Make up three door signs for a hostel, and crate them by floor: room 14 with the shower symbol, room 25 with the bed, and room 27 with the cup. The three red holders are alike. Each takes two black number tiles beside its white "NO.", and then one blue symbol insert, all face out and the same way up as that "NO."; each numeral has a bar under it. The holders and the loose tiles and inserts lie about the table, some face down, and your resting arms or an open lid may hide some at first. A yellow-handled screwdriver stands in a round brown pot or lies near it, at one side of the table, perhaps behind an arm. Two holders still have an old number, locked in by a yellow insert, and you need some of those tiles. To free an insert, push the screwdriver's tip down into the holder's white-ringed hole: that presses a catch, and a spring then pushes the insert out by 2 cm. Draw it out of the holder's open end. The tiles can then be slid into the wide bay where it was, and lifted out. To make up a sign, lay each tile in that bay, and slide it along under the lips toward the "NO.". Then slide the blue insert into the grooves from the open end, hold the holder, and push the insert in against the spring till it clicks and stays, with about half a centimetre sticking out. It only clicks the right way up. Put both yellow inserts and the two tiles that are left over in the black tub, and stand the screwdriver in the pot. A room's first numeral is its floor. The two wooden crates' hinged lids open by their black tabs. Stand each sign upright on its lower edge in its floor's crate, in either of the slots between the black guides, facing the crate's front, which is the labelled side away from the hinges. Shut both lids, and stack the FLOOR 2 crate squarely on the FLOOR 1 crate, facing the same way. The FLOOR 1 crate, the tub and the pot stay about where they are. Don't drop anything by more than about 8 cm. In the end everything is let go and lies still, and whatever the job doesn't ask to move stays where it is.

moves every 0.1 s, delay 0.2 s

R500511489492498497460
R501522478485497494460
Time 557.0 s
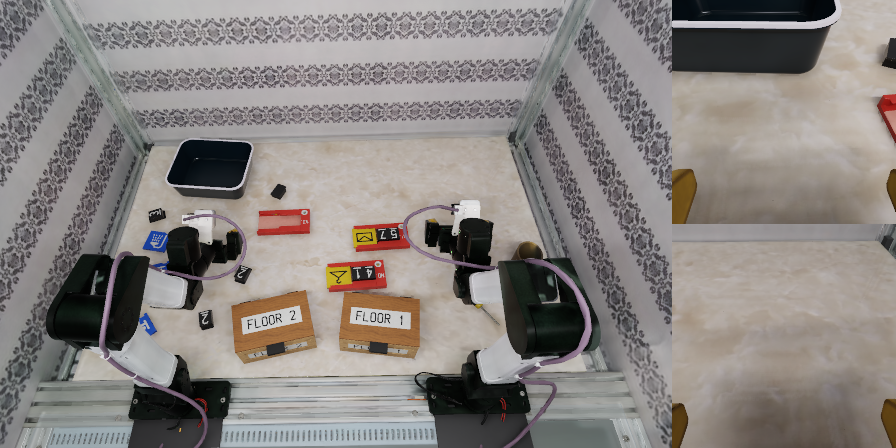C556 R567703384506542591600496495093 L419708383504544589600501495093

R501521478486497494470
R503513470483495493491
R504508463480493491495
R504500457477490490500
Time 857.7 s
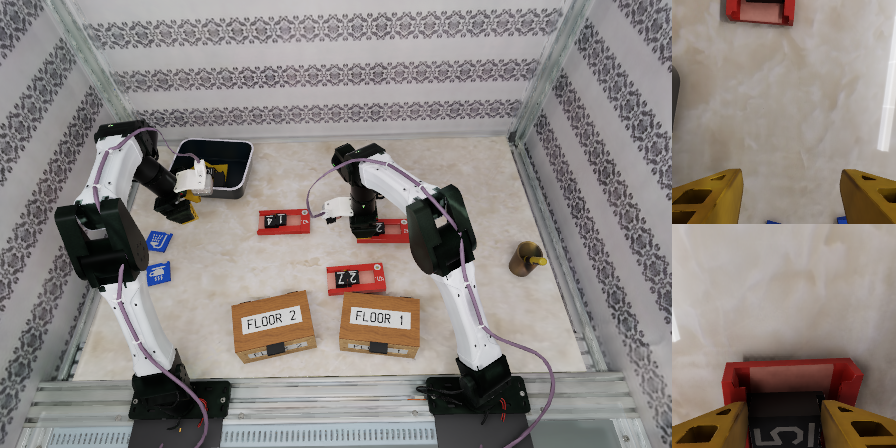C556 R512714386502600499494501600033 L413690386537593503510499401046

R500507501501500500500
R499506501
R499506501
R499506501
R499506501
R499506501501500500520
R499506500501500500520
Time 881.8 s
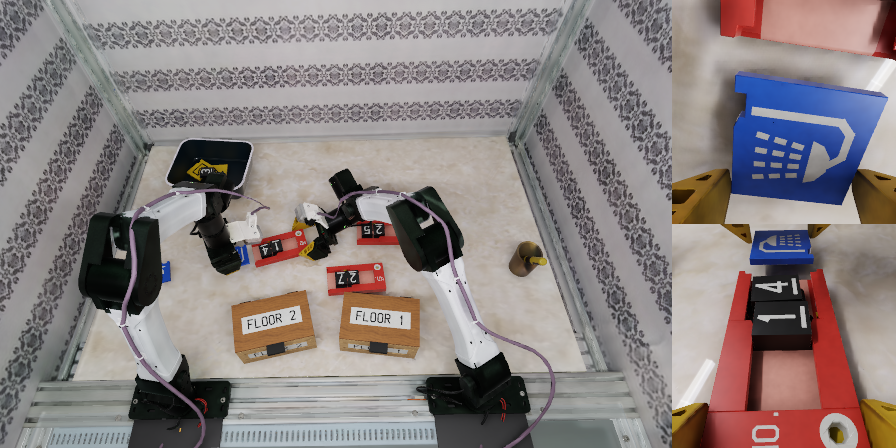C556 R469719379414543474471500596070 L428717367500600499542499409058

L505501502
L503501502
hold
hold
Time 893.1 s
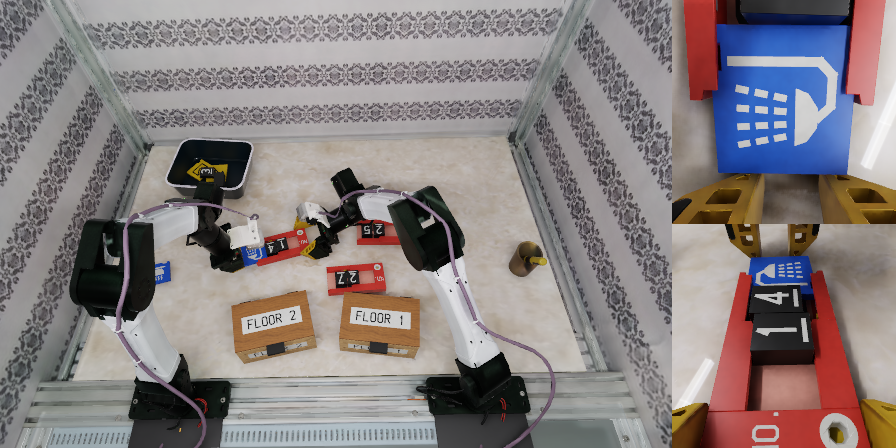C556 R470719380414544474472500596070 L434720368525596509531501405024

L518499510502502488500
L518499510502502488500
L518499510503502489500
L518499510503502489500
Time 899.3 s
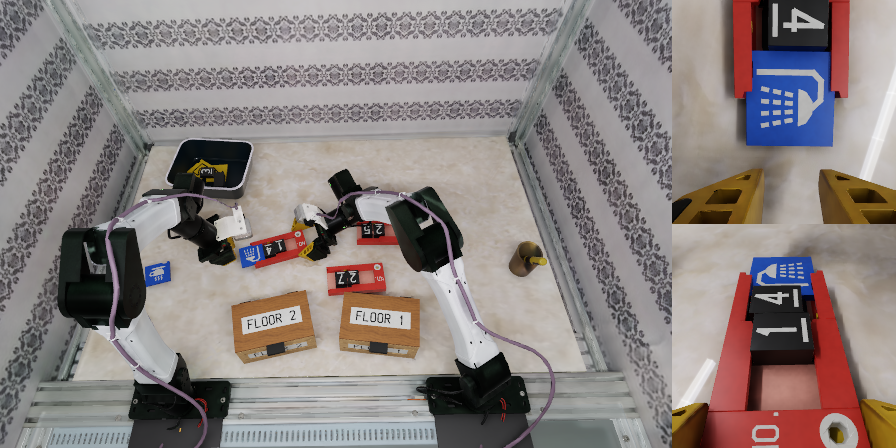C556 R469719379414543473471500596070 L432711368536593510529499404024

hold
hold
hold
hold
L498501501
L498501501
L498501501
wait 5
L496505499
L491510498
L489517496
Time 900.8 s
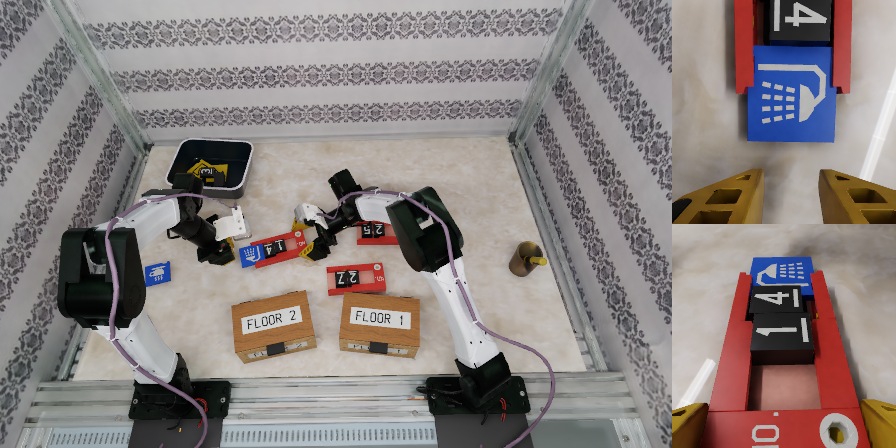C556 R469719379414543473471500596070 L432711368536593510529499404024

L490522493
L495522491
L503521492497501500500
L508520494497502500500
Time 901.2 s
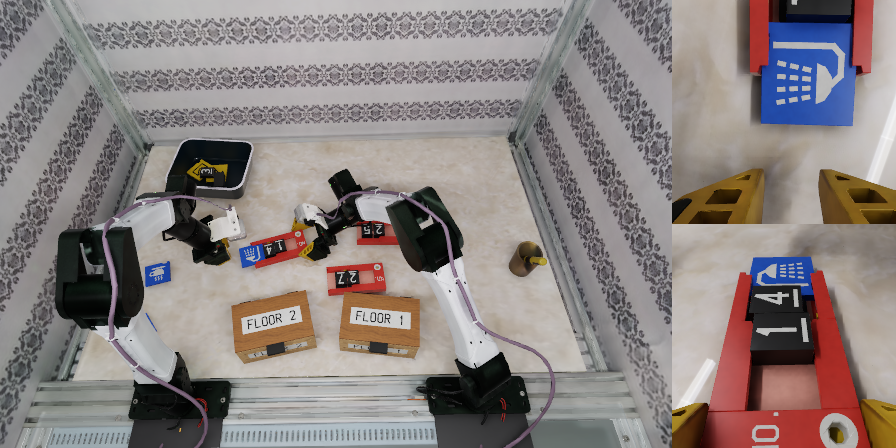C556 R469719379414543473471500596070 L428713368535593513530502405024

L510521493496501500500
L510521492495501500500
L511520491495501500500
L511520492495500500500
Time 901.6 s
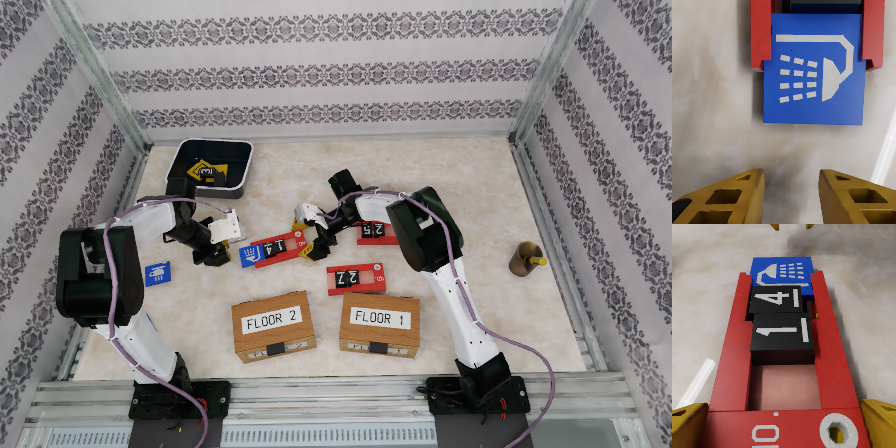C556 R469719379414543473471500596070 L428714369535592514529504404024

L511521492494499499500
L510520491494499499500
L508518490494499499500
L507516489494499499500
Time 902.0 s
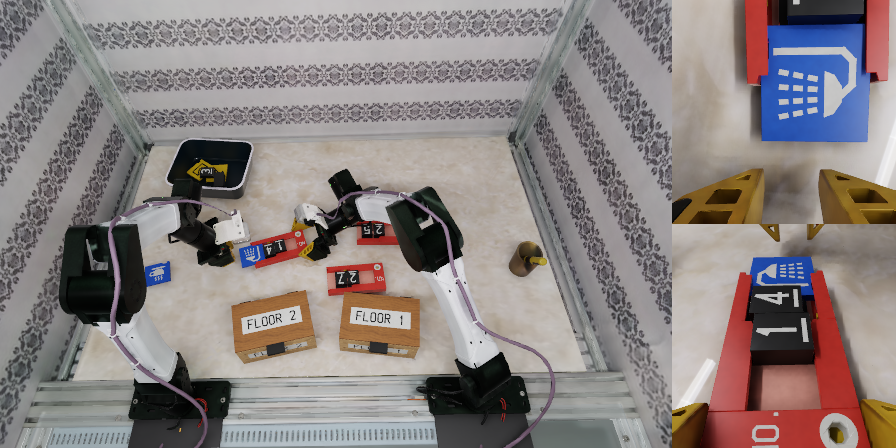C556 R469719379414543473471500596070 L430716370535592515527505404024

L506515489494499500500
L506515488493498500500
L506515488493498499500
L504513489494499500500
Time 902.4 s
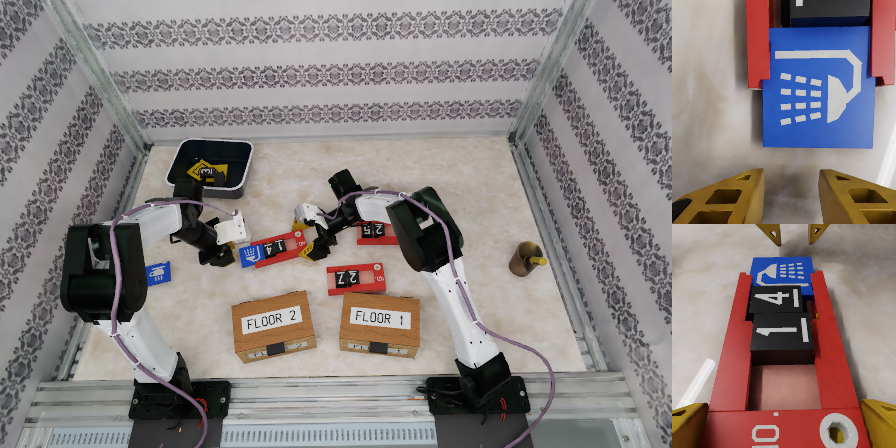C556 R469719379414543473471500596070 L430717370535592515527505404024

L502507493496499500500
L501502498
hold
hold
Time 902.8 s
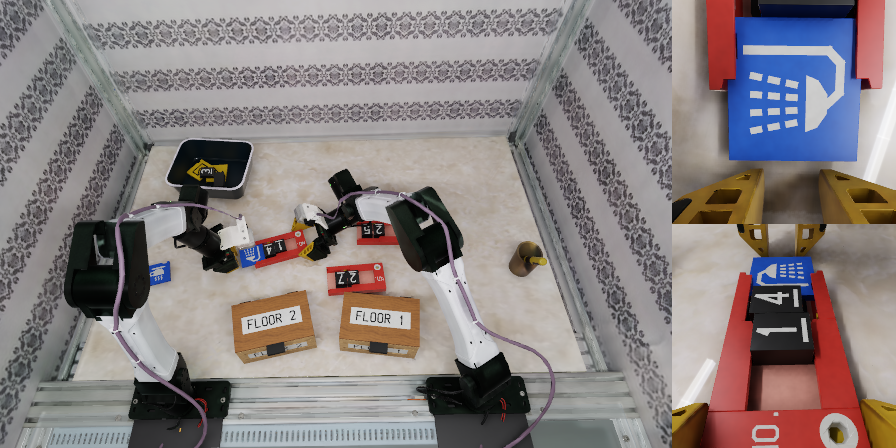C556 R469719379414543473471500596070 L432720368535593510528499404024

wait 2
L506501502
L511502504
L517501506
L519501507
L518501505
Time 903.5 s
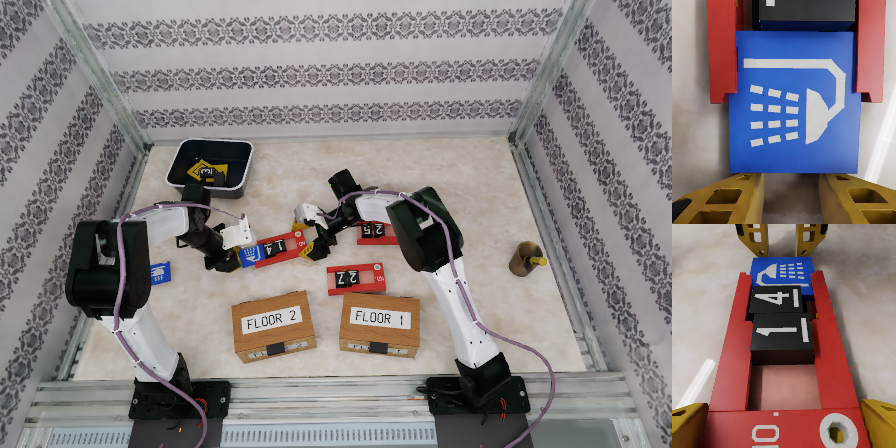C556 R469719379414543473471500596070 L433720368534593510529500404024

L521501505500501497500
R498500498 L524501505500501495500
R498500498 L523501505500502495500
R497500497 L526500506500502494500
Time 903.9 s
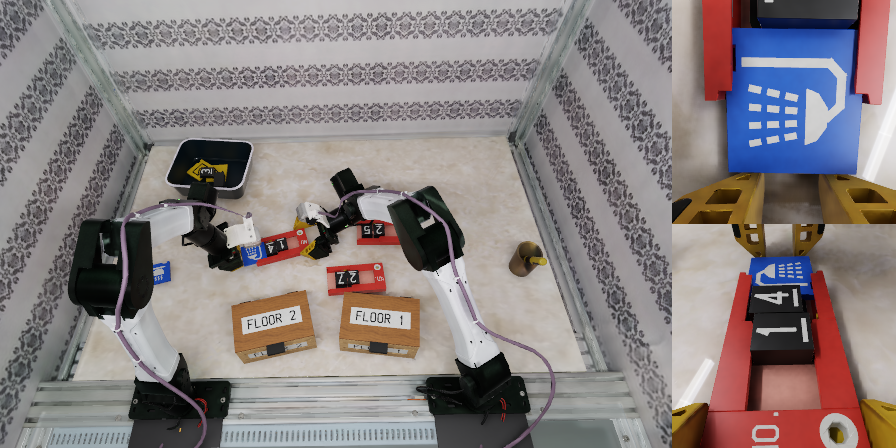C556 R470719380414544474472500596070 L434720369531595510531501405024

R497500497 L528500506500503493500
R497500497 L531500507501503492500
R497500497 L533500508501504491500
R497500497 L536499508502504490500
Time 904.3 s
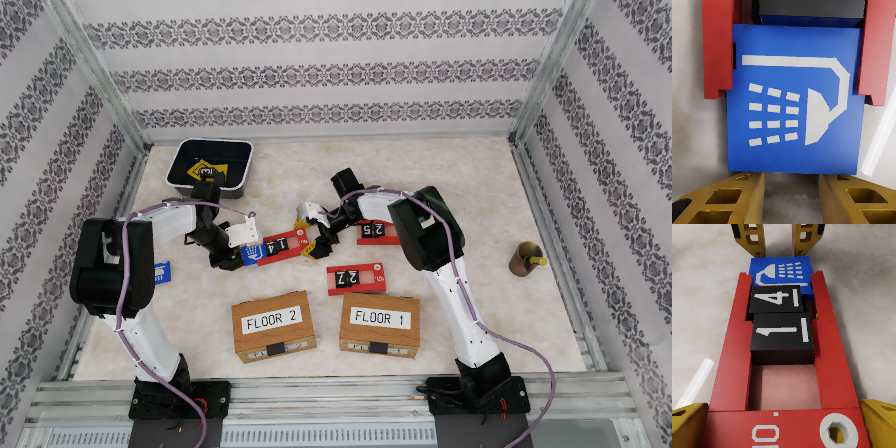C556 R470719380414544474472500596070 L434720369527596510532501405024

R497500497 L538499509502504489500
R496500496 L538499508502504488500
R496500496 L537499508502504488500
R495500496 L537499508502505487500
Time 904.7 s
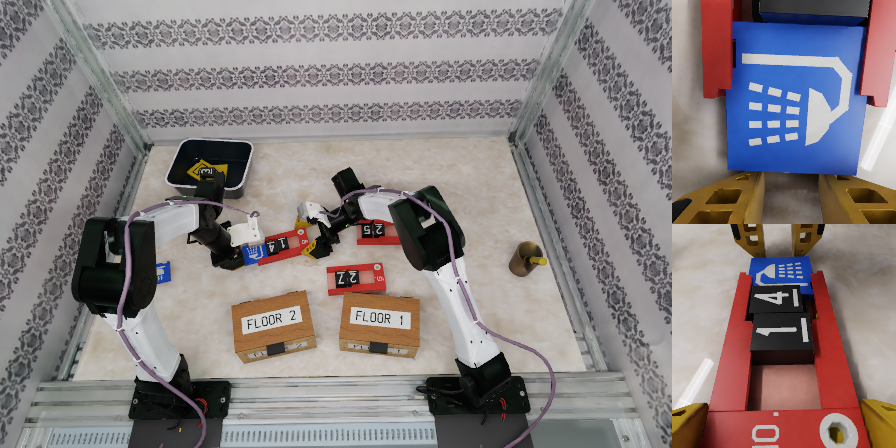C556 R470719380414544475472500596070 L434720369524597510533501405024

R495500496 L537499508502505487500
R495500496 L537499508502505486500
R495500496 L537499507502505486500
R495500496 L537499507502505486500
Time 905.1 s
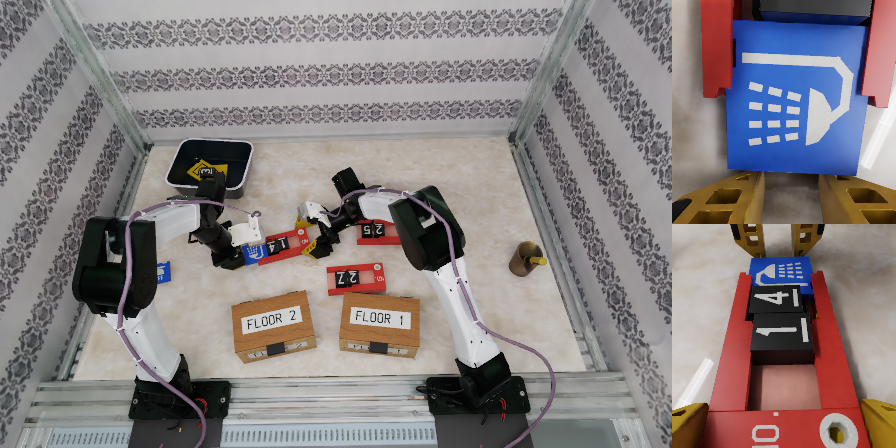C556 R470719380414544475472500596070 L434720369523597509533501406024

R495500496 L537499507502505486500
R495500496 L537499508502505486500
R495500496 L537499507502505486500
R495500496 L537499507502505486500
R495500496 L537499508502505486500
R495500496 L537499508502505486500
R495500496 L500500500500500500500
R495500496
R495500496
R495500496 L502500500
R495500496 L504500501500501497500
R495500496 L506500501501501495500
R495500496 L510499502501502492500
R495500496 L513499502501503490500
R495500496 L514499502502503489500
R495500496 L517499502502504487500
R495500496 L520498503502505486500
R495500496 L520498502503505487500
R496500496 L520498503503505488500
R496500496 L520498502502505488500
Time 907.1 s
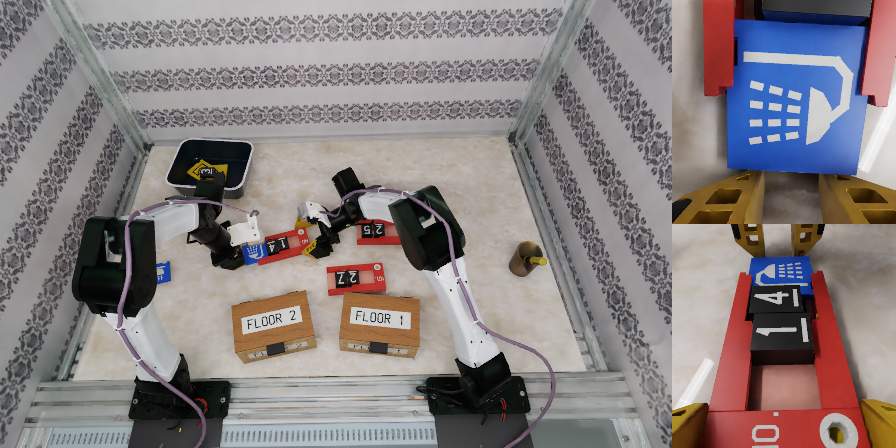C556 R470719380414544475472500596070 L434720369525596509533500406024

R496500496 L519498502502505488500
R496500496 L519498502502505488500
R496500497 L520498502502504488500
R496500497 L519498502502504488500
